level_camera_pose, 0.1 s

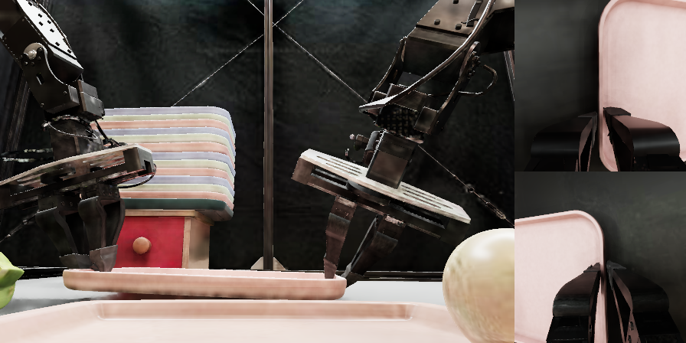R 78 15 348, -29 79 54, 90 42 -13, 5. L -159 11 338, 29 95 10, 95 -27 -13, 5. Camera 36, 0 -26 97, 100 -1 0
R520504337471579554590542487005 L460503335529595510595473487005

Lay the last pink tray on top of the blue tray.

R519491338470579554589543486000 L460492335529595510595472488000
